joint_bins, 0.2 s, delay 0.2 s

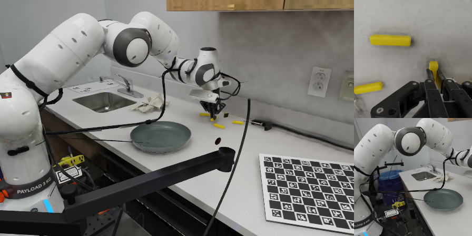R joints -11 52 11 -73 -9 139 -6, 808 -40 21, 24 3 -97, -11 99 0, 11. Camera -133 -690 484, 67 64 -38, 69 -72 0

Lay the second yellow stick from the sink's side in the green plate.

125 94 130 80 131 142 130 0
